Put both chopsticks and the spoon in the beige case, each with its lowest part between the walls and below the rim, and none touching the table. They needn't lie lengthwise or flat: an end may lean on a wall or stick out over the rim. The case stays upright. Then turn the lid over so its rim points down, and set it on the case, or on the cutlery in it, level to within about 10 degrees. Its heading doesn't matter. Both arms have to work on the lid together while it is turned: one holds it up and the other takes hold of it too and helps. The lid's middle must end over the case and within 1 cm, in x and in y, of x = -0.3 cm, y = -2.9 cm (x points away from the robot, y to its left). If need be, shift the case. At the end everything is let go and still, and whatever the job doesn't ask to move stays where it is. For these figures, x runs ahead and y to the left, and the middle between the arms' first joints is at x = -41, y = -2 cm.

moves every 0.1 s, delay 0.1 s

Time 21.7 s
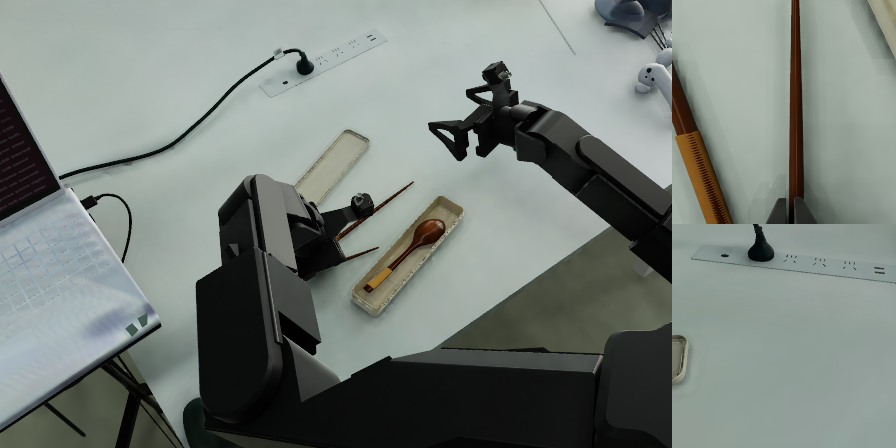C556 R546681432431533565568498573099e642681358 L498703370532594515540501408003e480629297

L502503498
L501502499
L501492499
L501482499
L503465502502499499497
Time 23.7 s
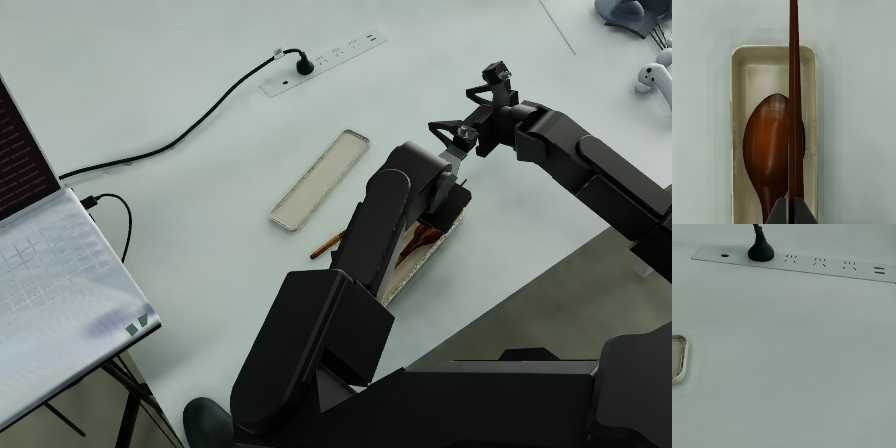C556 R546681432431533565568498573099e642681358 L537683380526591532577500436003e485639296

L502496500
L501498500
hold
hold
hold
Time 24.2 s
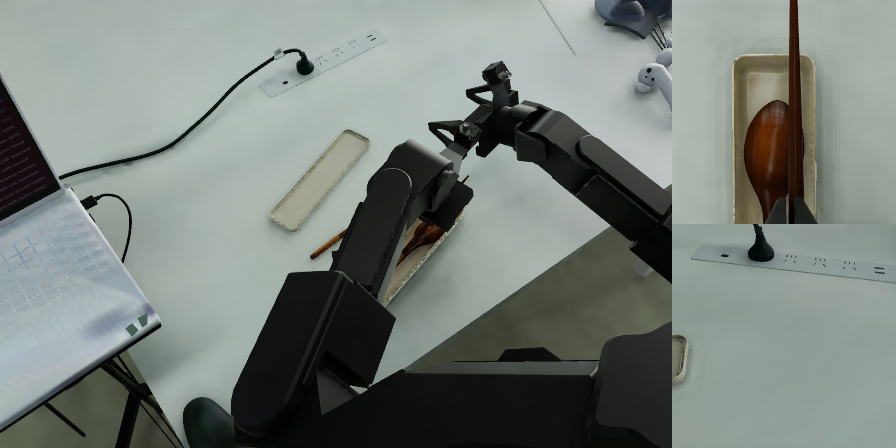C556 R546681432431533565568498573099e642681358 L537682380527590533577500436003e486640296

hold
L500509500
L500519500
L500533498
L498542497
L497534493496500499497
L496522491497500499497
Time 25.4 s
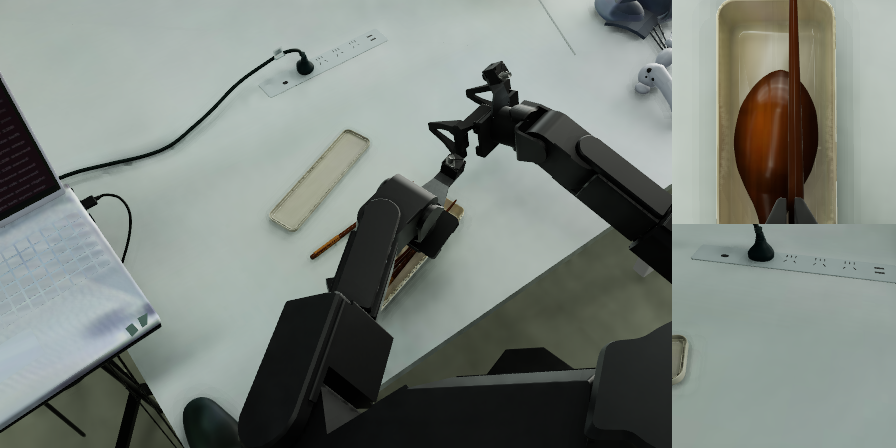C556 R546681432431533565568498573099e642681358 L534695378528590534577501436003e487643292

L500505497
L500505497499500501514
L499505498499500501510
L500503498499501500506
L500502499
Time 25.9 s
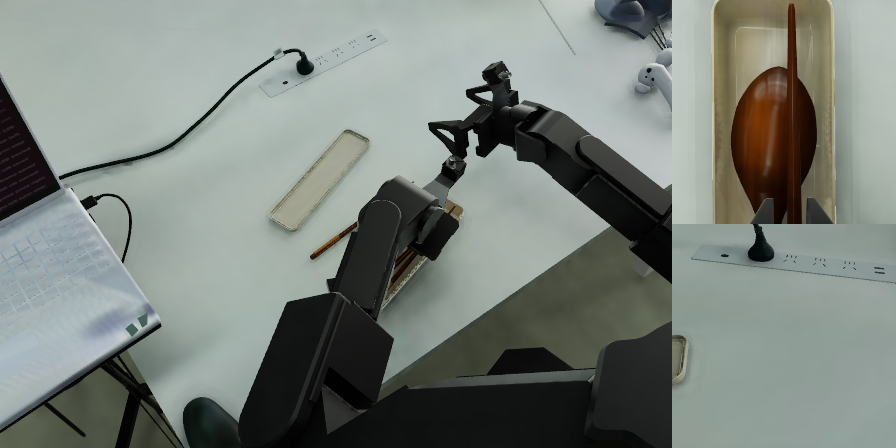C556 R546681432431533565568498573099e642681358 L535696378527590534576501435012e487643292

L499502499
L499501500
L499491500
L499481500
L496467505501501500520
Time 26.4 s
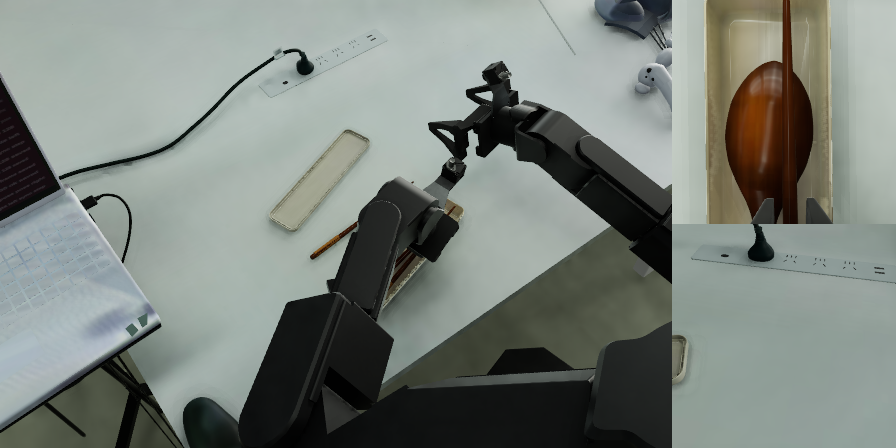C556 R546681432431533565568498573099e642681358 L535696377527591532577500436012e487642293

L493457511502502500520
L476464527503504503511
L468480535502506504500
L458499543498505504500
L456506546497506504500
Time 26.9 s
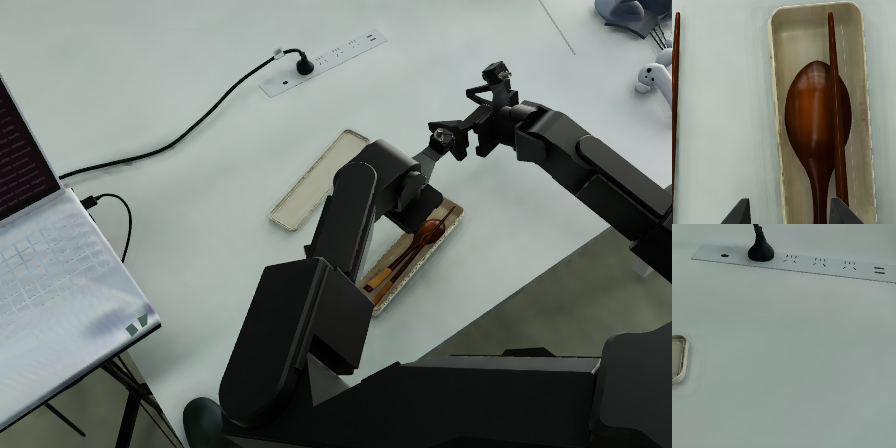C556 R546681432431533565568498573099e642681358 L527687383528592528570500429031e484635299

L463518535497502504500e510487538
L473525523498500504500e512498527
L489527509
L497525504
L504515501
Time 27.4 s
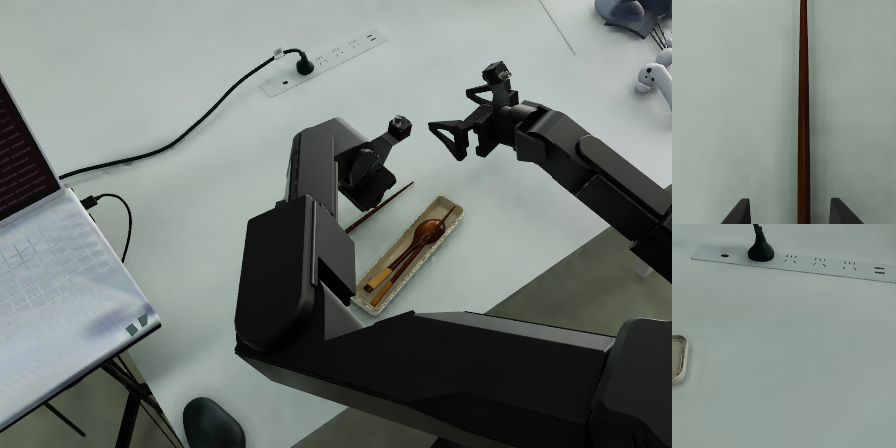C556 R546681432431533565568498573099e642681358 L513695396525594525567502426031e487629312

L505507500
L505499503
L505498504
L505498504
L504498504
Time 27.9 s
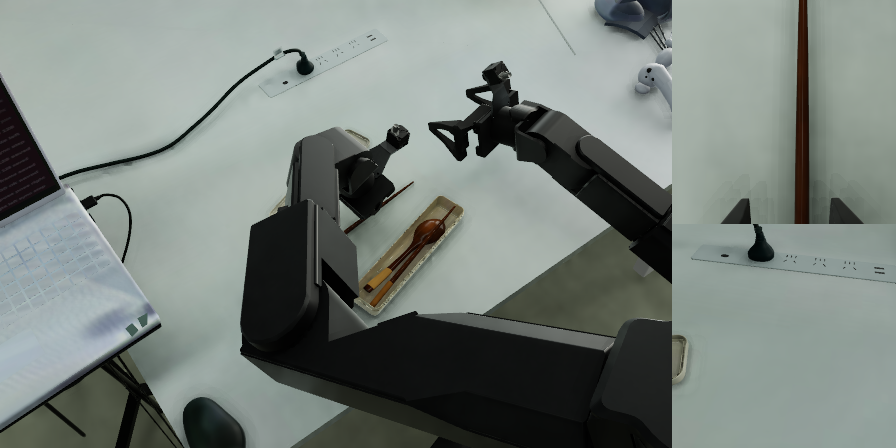C556 R546681432431533565568498573099e642681358 L514699395525594524567501426031e488631313

L503499502
hold
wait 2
L500506500
L500512499
L502515498
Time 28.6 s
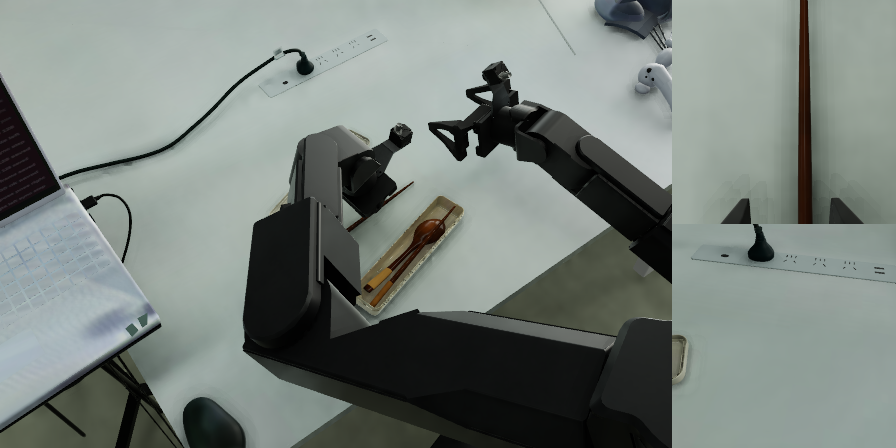C556 R546681432431533565568498573099e642681358 L514699396525594525566502425031e488631314

L503516496
L503511497
L502505498
L502503499
L502503499
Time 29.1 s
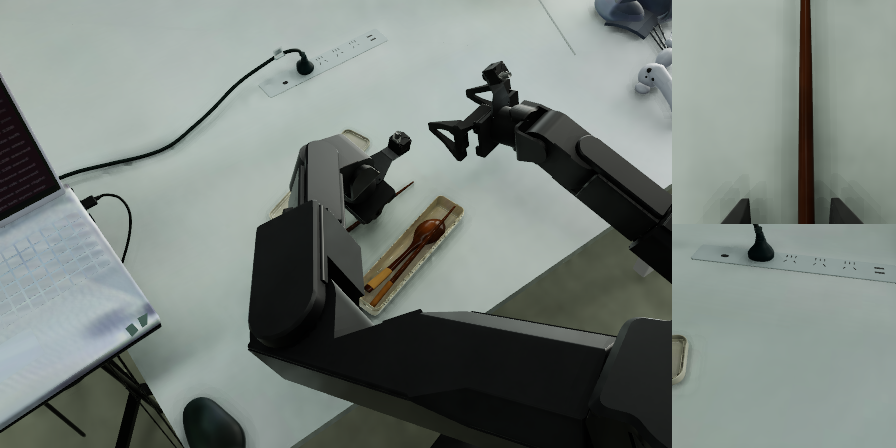C556 R546681432431533565568498573099e642681358 L514703396525594524566502425031e489632314

L502503499499499499468
L502503499499500499468
L502503499499499499483
L501503498
L501503499
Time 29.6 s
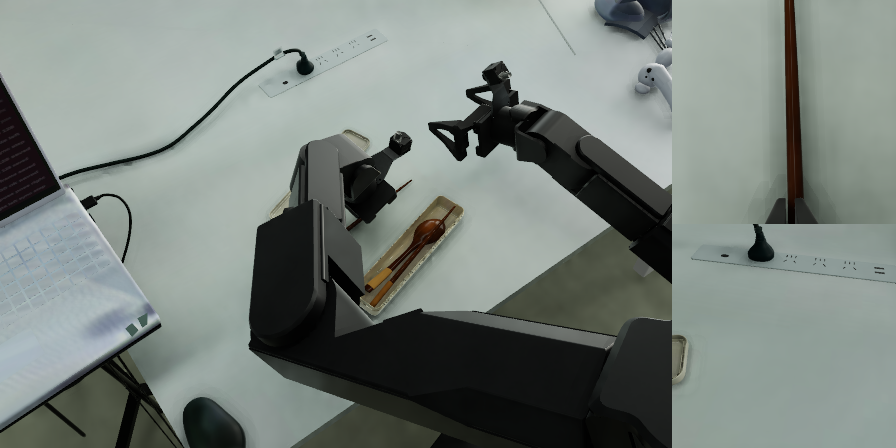C556 R546681432431533565568498573099e642681358 L514703396525594524566501425003e489632314

L501503499
L501495499
L501486499
L503469498
L503453499
L508452492505498498497
L514455488507495498497
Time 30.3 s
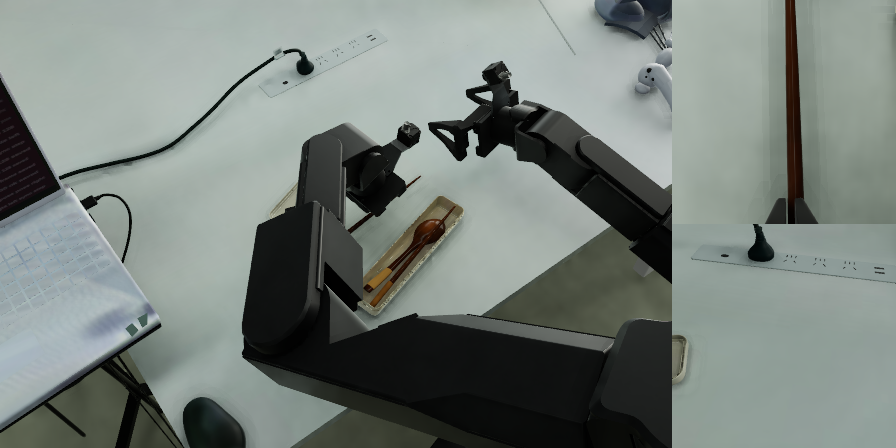C556 R546681432431533565568498573099e642681358 L517694393526594521568498427003e488632311

L529468475507495496497
L541479467506495495497
L539489468504498495497
L527489478504500496497e503516477
L510488492504499498497
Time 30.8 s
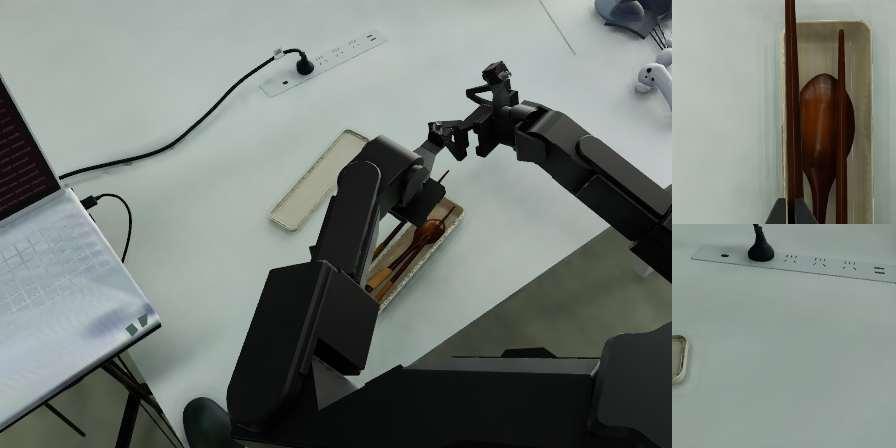C556 R546681432431533565568498573099e642681358 L531684382528591531576499435003e485638297

L500490498503500500497
L497496498
L497497498
L496497498
L496497498
L497497499
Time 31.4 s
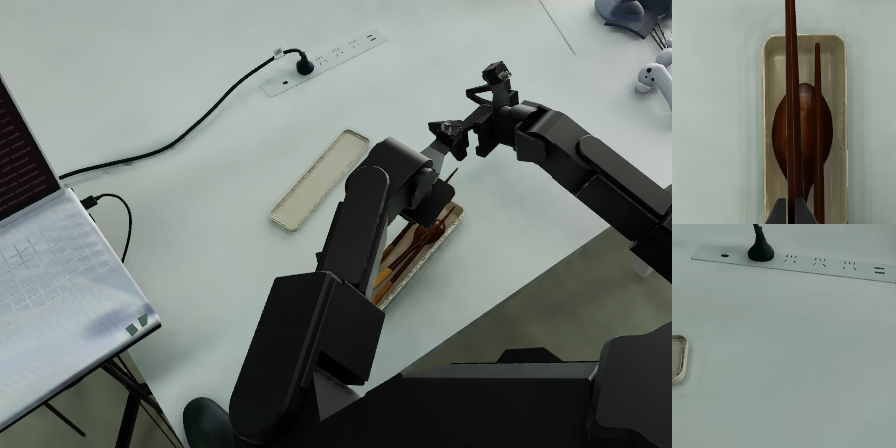C556 R546681432431533565568498573099e642681358 L531682381528590533577500436003e485639295

L499498500
hold
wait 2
L500509500
L500519499
L500533497
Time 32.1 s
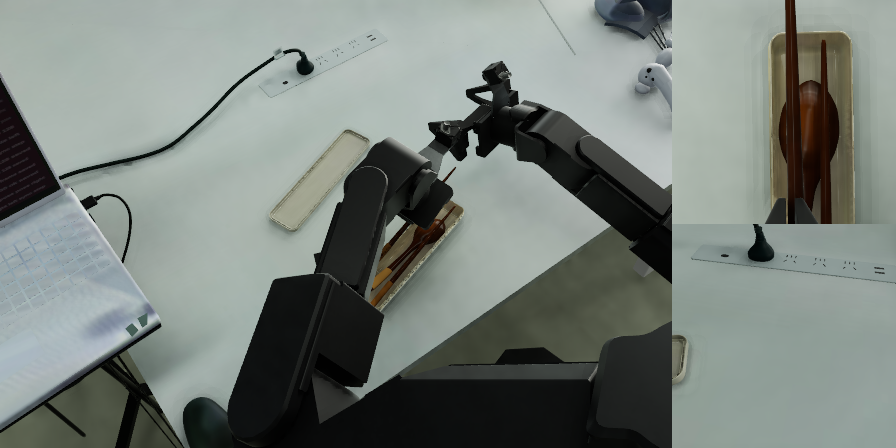C556 R546681432431533565568498573099e642681358 L531683382527590534576502435003e485639294

L499544496497499499497
L498537493496499499497
L497524491497499500497
L495512492
L493510489
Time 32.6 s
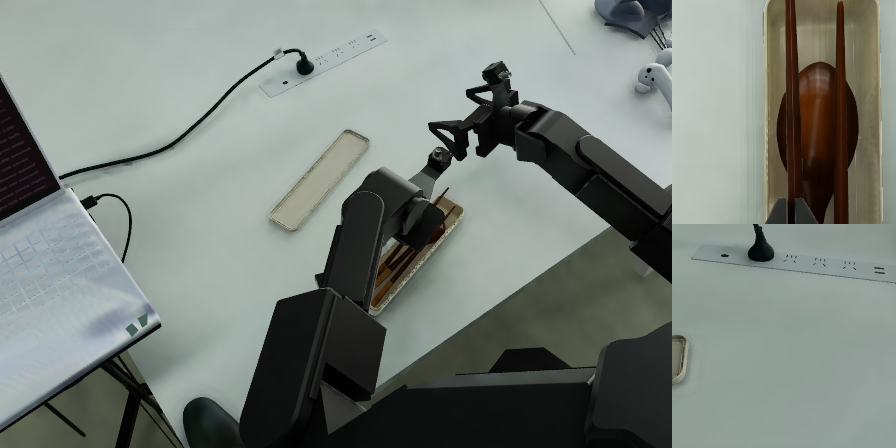C556 R546681432431533565568498573099e642681358 L529694380527590535577502436003e487643292

L495509491
L500507495
L503505498
L503505498
L503504498499500500514
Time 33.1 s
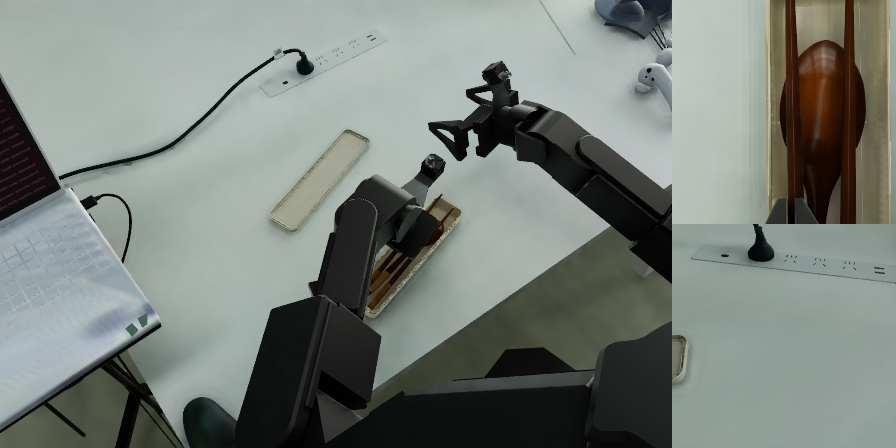C556 R546681432431533565568498573099e642681358 L527696378527590534577501436003e486643290

L501503499499500500510
L501501500499500499507
hold
hold
hold
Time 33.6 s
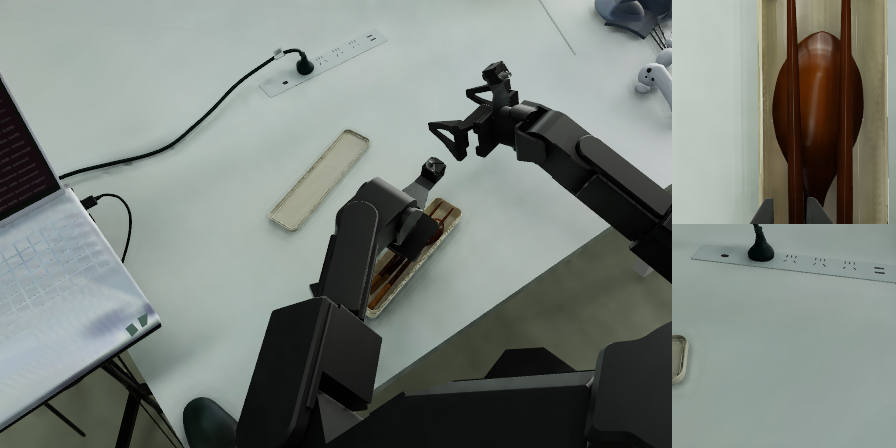C556 R546681432431533565568498573099e642681358 L527697378527590533577501436012e486643290

L500492500
L500484500
L500482496498501503500
L500484491496501505500
L499490495499501504500
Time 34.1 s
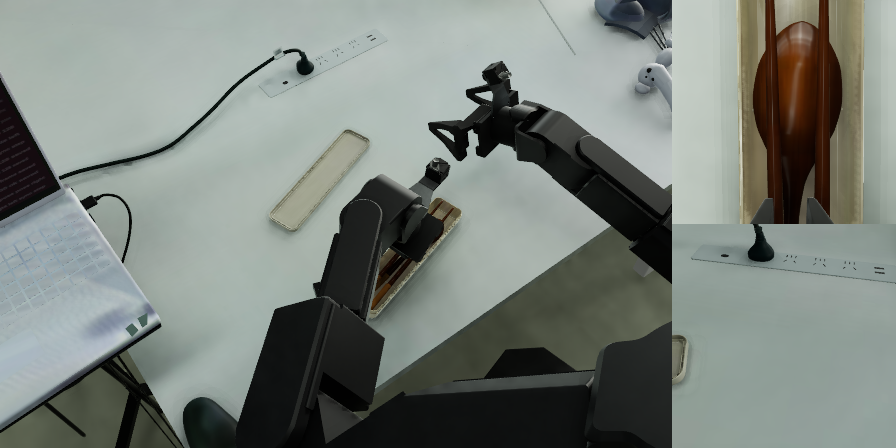C556 R546681432431533565568498573099e642681358 L529695375524593527577498436012e486643290

L498499497500501503500
L497501497499500502540
L496499499500500501540
L496498500501500501540
L496498499501500501529
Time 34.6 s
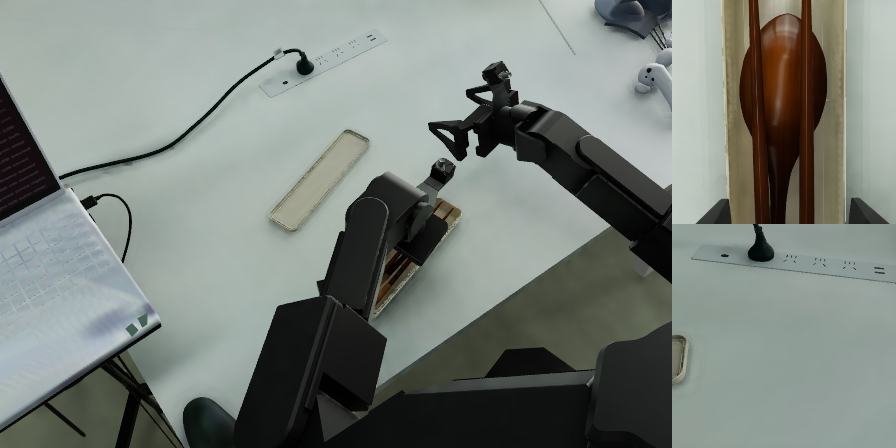C556 R546681432431533565568498573099e642681358 L529695374523594526577499436052e486643290

L496498499500500501517
L496498499500500501506
L498498500
L498498501
L498498501
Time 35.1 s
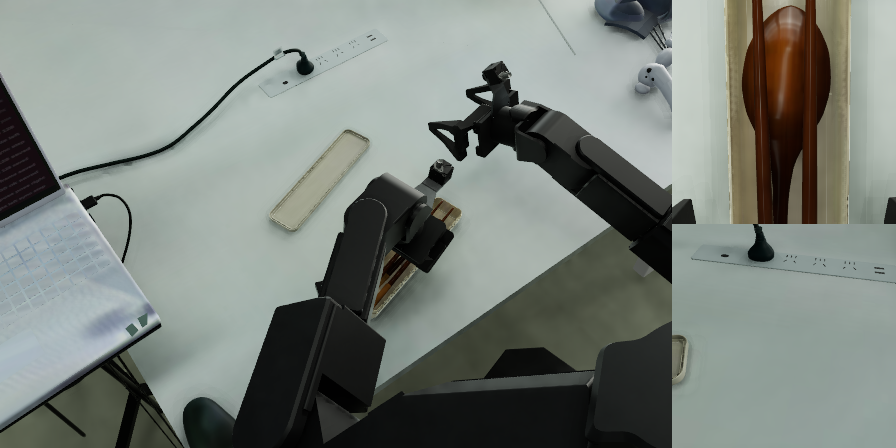C556 R546681432431533565568498573099e642681358 L528695374523594526577499436074e486642290

L499498501
L499498501
hold
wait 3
L499508498
L497516496
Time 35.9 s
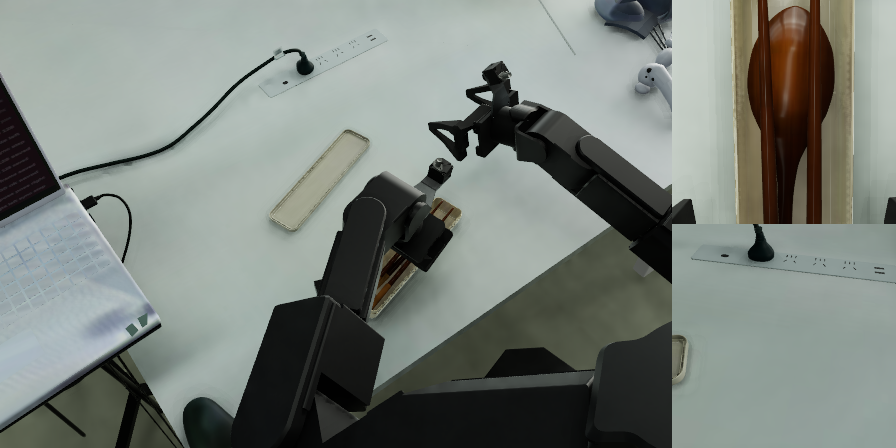C556 R546681432431533565568498573099e642681358 L528694374523593527576500435074e485642290

L496519494
L496519495498498500500
L499515495
L503512495497499499500
L503509496
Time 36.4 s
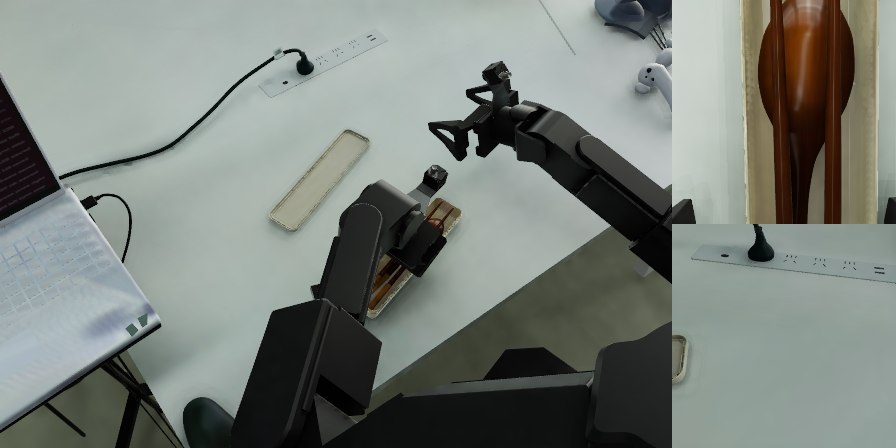C556 R546681432431533565568498573099e642681358 L526698374522593528576502435074e485642289

L503508497
L503508497
L503508497
L503506498
L502503499
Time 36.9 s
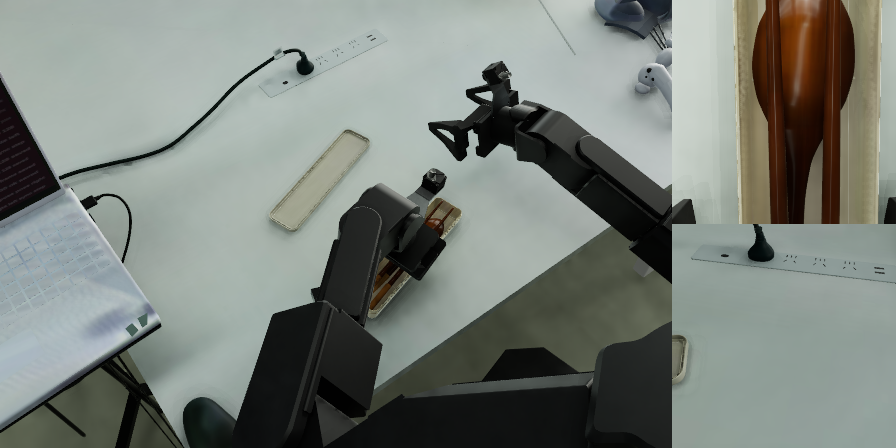C556 R546681432431533565568498573099e642681358 L526699373522594527577501436074e486643289

L501501500500500500460
L502501500500500500460
L501500500500500500460
L502500500500500500460
L501500500501500500460
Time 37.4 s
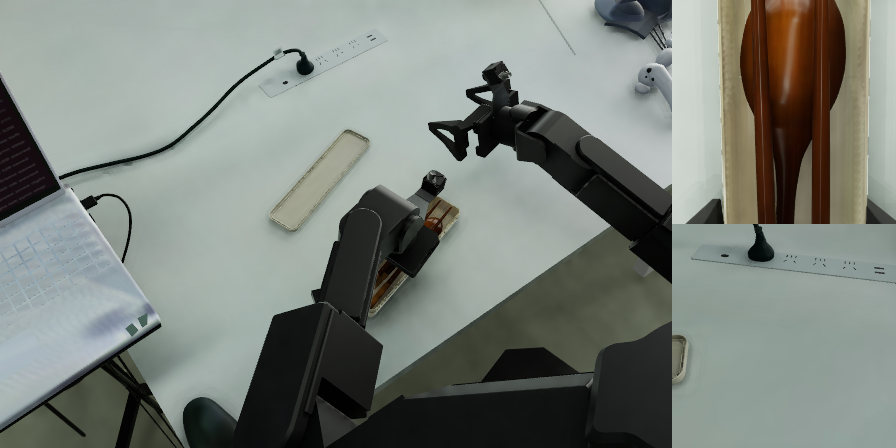C556 R546681432431533565568498573099e642681358 L526700373522594527577500436052e486643289

L502500500501500500460
L501493499
L501485499
L495482505
L489481512
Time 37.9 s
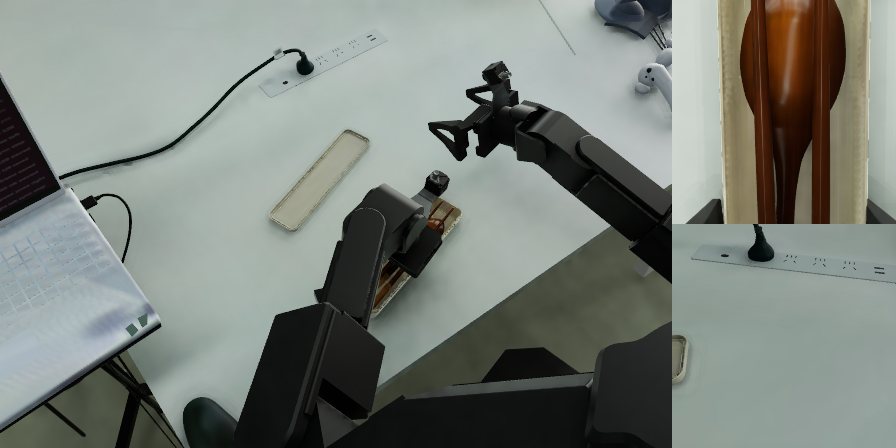C556 R546681432431533565568498573099e642681358 L527699372522594526577500436052e486643289

L476486520
L465489528
L473496524502497501490
L485502515
L493501507
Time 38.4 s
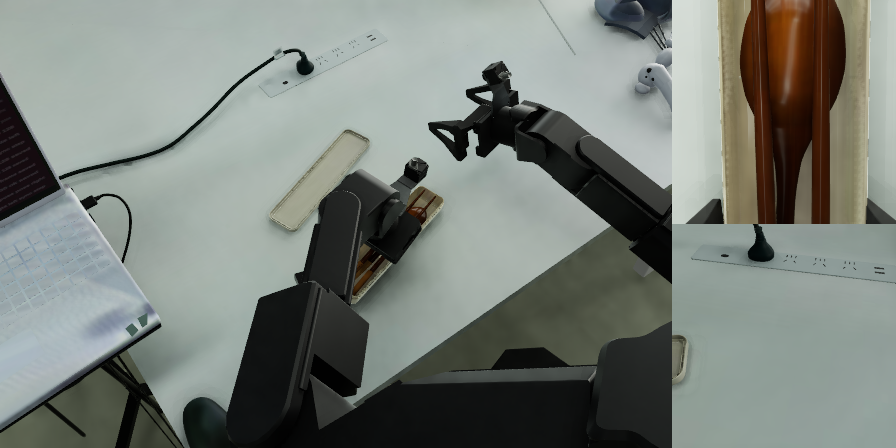C556 R546681432431533565568498573099e642681358 L520699378522594526577499436052e485640293

L494498505
L496494505
L496494505
L496494505
L496494505
L498496504
L498496504
L498496503
L498496503
L498497502
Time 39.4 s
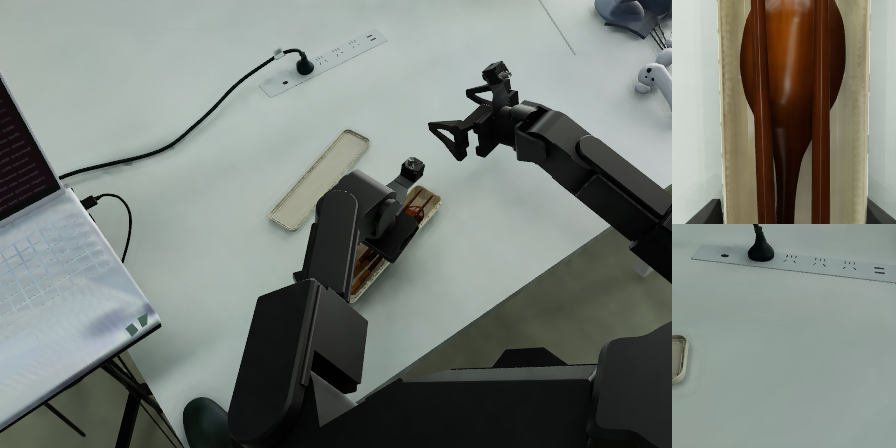C556 R546681432431533565568498573099e642681358 L519699378522594526577499436052e485640293

L498498501
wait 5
L500503500
L500507500
R496501499500497498485 L500507499
R492501497500493495485 L502506498
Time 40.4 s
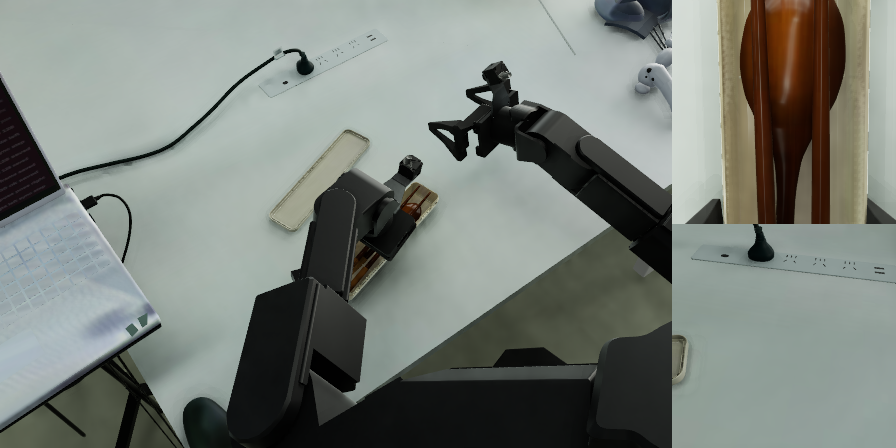C556 R546681431431534564568498573095e642681359 L518699379521594527577501437052e485639294

R485500497502487491493 L503504498
R477499496503481488500 L504504498
R473502496503479486500 L503504498
R473504496503479485500 L502503498
R472505495502478484500 L501502499499500500520
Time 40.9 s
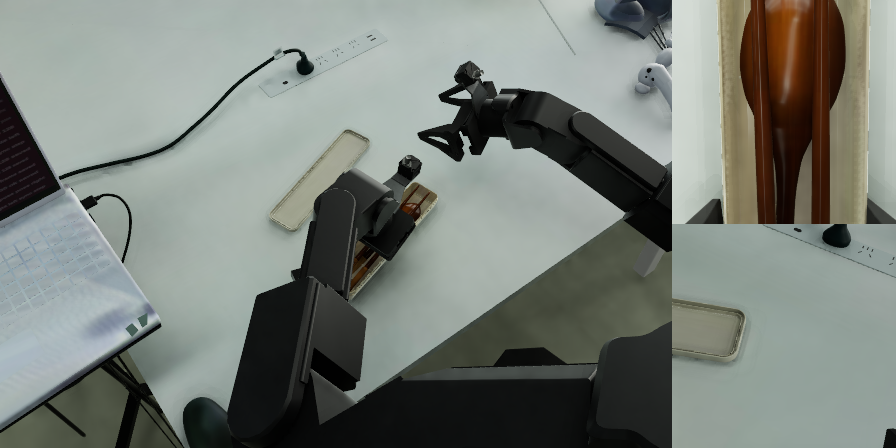C556 R536682427423549541538484591083e641676376 L518699380521594527577501437052e485639294

R473505496502478484500 L501501499500500500520
R473505497502478484500 L501492500500501499517
R474507496502478484500 L500484499
R474508497502479484500 L500466499
R475509498502479483500 L498448501503500499500
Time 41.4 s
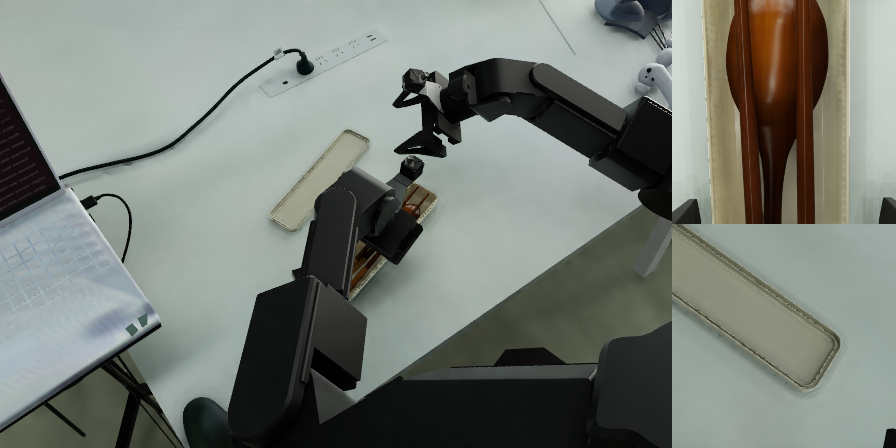C556 R523684422427568513496478597083e631668397 L520698378523594525577498436070e484639293

R475508498502479483500 L486447497510500496509
R475508499502480483500 L478457487514500492509
R475509498502480483500 L468471473515499488505
R473509496501479483500 L465475469518500485500
R471508492500479483500 L466479466518500484500
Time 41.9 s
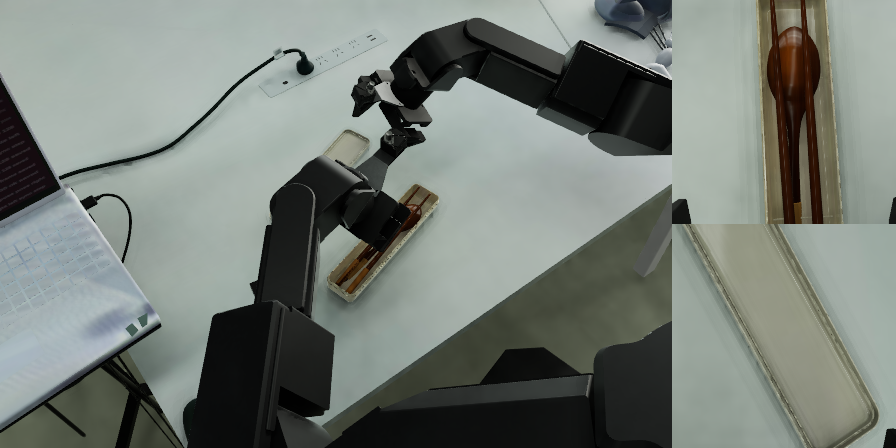C556 R510686419453587489447482583083e606650413 L511674373540579547574503433078e478632277

R472508494501480483500 L466484466518499483500
R475511495501481483500 L462484468518498484500
R478513497501483483500 L459484468517497484500
R486522498500489487500 L460485470515497485500e510509470
R493530501501495490500 L462487472514497485500e511513478
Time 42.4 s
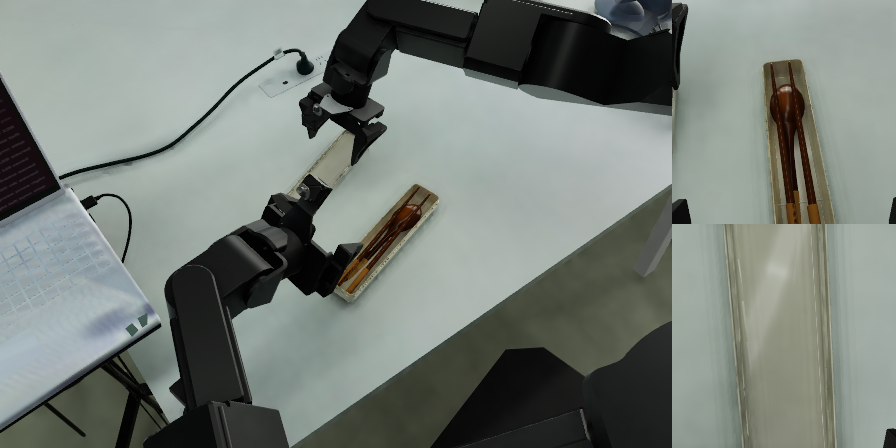C556 R497689415478595478420495560083e578630415 L499663359561545565571505430078e479631257

R504534503501499492500 L470491480511496488500
R509531505502501494500 L477495487507496493500
R506516505502501497500 L489497492504498497500
R504504504 L495500498e499497497
Le498495499
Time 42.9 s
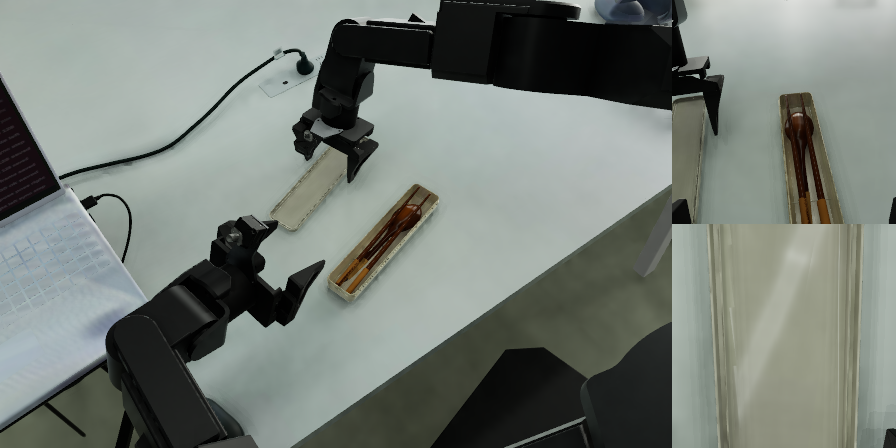C556 R497701415486596478418501557083e565620409 L489659352565524572574505432078e482635252

R498498500 L500504497
R498498500 L497500497
R498498500 L497499497
R498499500 L497498498
R499500500 L499498499
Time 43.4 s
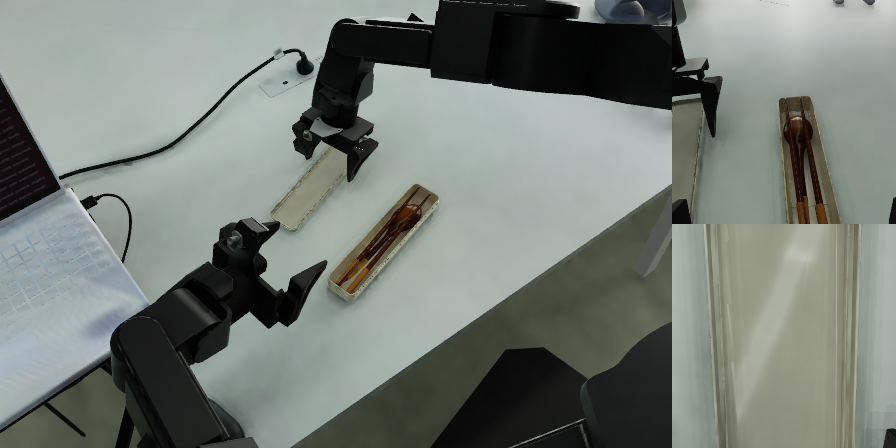C556 R497701415486597478418501557083e564619409 L489660352565524572574504433078e482635252

R501500501
hold
hold
hold
hold
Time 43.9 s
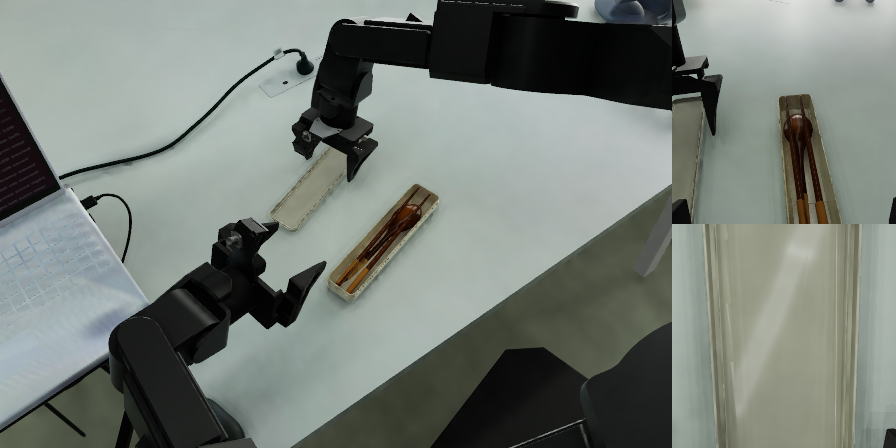C556 R497701416487597479418501557083e563619408 L489660351565525572574505432078e482634252

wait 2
R498505500
R497509500
R502511503502500498500
R501509502 Le495490499
R503506504e487494487 Le495490499
R505506504503501497500 L499501497
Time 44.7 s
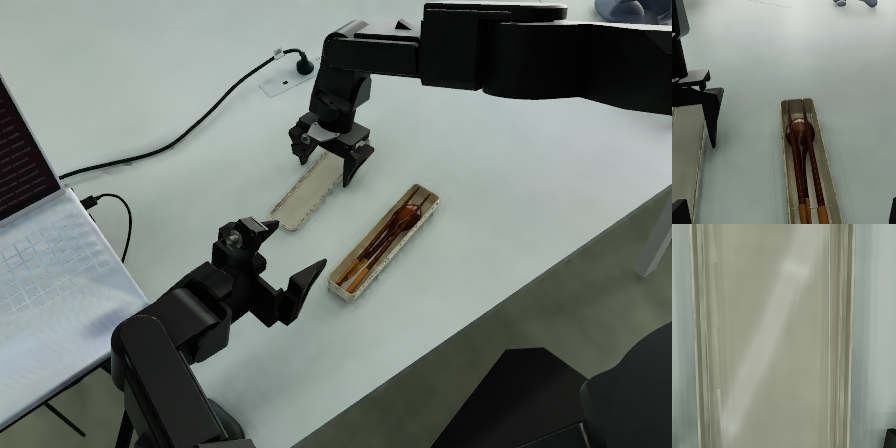C556 R495703414483596476418499557084e558616403 L489659352565525572574505433078e481633251

R507505506503500497500
R505504505
R504504503
R506505505502501497500 L501502500
R506504505501501498460 L501502500
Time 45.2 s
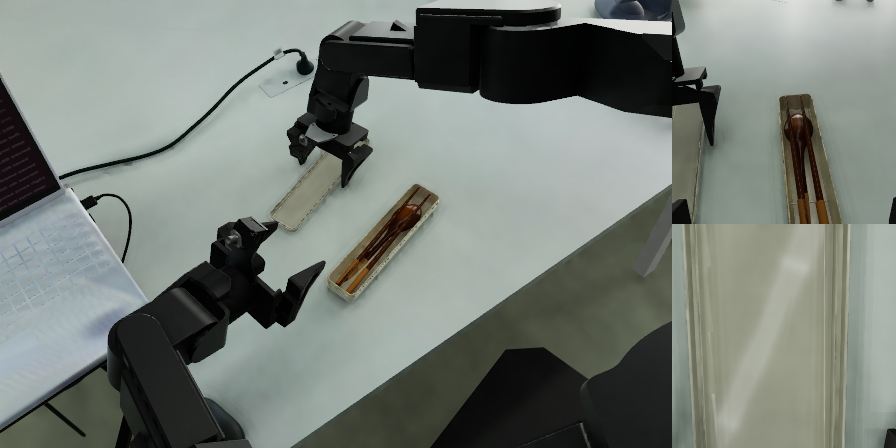C556 R495703414484596477417500556084e556615401 L489659351565525572574505432078e481632251

R505504504501500499460e502503502 L501502500
R503504501500500499460e503504502 L501502500
R501504496498502501460
R502504496498501500460
R501504496498499500460
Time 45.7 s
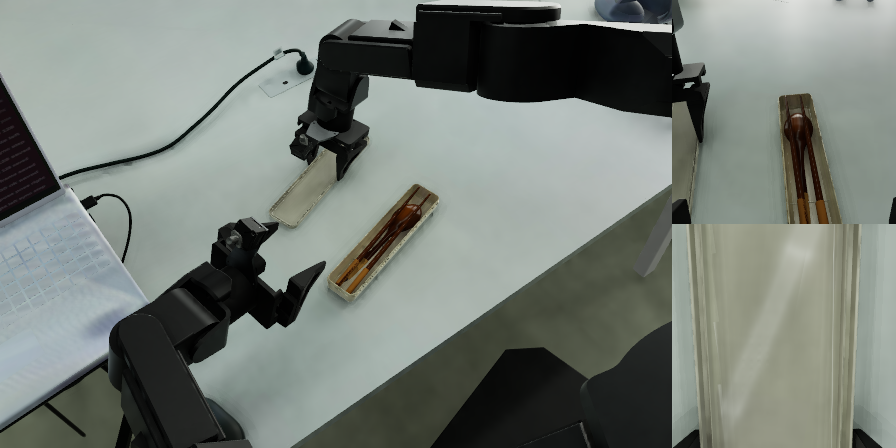C556 R496703416486597480418500557057e556615401 L489660351565525572574505432078e481632251

R502495497e518509518
R502484497
R500500500500500500490
R500500500500500500490
R507499497506501490490
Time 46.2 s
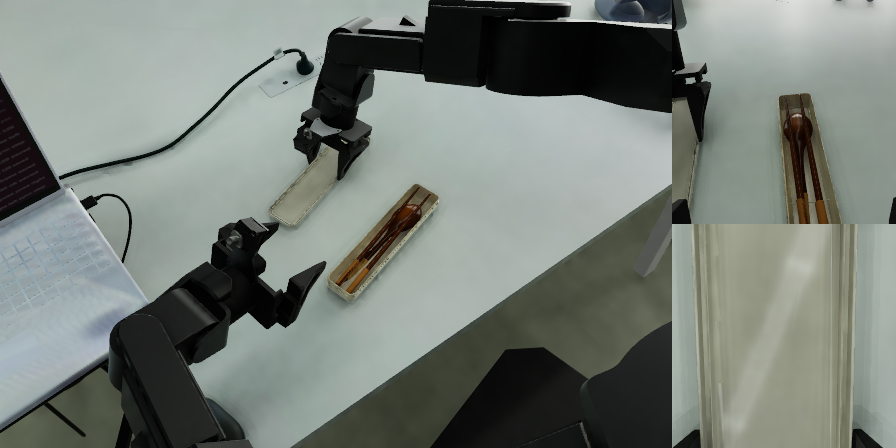C556 R496703416484596477418500558057e560617405 L489660351565525572573505432078e481632251

R501497495
R499498498e508504508
Re501499502
R502499506505496498490
R500498503504497498490
